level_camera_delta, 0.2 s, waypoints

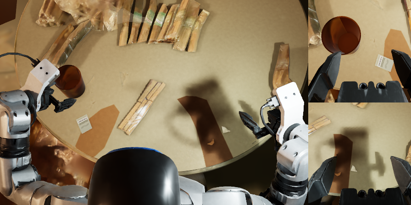R 262 662 240, -34 62 71, 92 4 40, 84. L -247 721 306, 44 75 50, 77 -2 -64, 79. Camera 850, 1 93 36, 100 -1 0

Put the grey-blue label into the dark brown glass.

L516515475496518506498
